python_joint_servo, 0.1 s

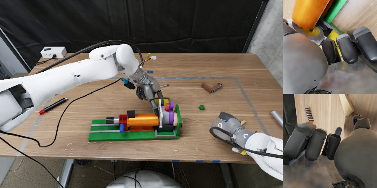R joints -99 -71 2 -133 -91 2 28, 401 -334 40, 40 -65 -65, -85 -52 0, 35, tips -59 -143 228, -56 -188 228, -27 -140 130, -8 -146 121, 9 -152 116. L joints 0 30 72 -91 5 23 -54, 459 -36 97, -67 -4 -74, 73 -21 -65, 94, tips -74 120 217, -78 232 214, -28 152 127, -8 158 118, 9 162 111. Camera 64 4 642, 67 3 -74, 2 -100 -2
right.servo_j([-1.736, -1.248, 0.038, -2.318, -1.587, 0.032, 0.492])
right.gripper.move(0.035)
right.move_thumb(-0.059, -0.143, 0.228)
right.move_index(-0.056, -0.188, 0.228)
right.move_middle(-0.027, -0.140, 0.130)
right.move_ring(-0.008, -0.146, 0.121)
right.move_little(0.009, -0.152, 0.116)
left.servo_j([-0.009, 0.521, 1.252, -1.580, 0.084, 0.406, -0.936])
left.gripper.move(0.094)
left.move_thumb(-0.074, 0.120, 0.217)
left.move_index(-0.078, 0.232, 0.214)
left.move_middle(-0.028, 0.152, 0.127)
left.move_ring(-0.008, 0.158, 0.118)
left.move_little(0.009, 0.162, 0.111)

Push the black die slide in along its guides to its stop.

left.servo_j([0.005, 0.538, 1.254, -1.621, 0.085, 0.428, -0.936])
left.gripper.move(0.096)
left.move_index(-0.078, 0.232, 0.215)
left.move_ring(-0.009, 0.158, 0.118)
